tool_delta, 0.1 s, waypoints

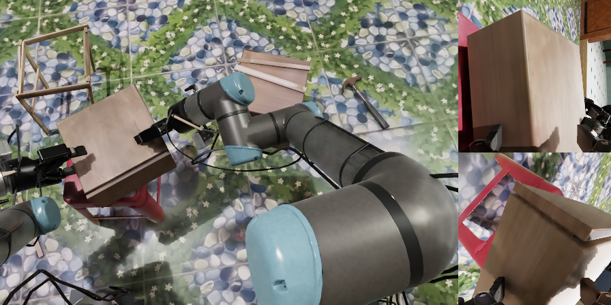R -226 778 352, -80 60 -7, -41 -63 -66, 88. L -380 764 277, 70 55 46, 50 -83 23, 88. Camera 1156, -1 93 36, 100 1 0

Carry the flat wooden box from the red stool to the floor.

R501504492500497501500 L501510505498497502499
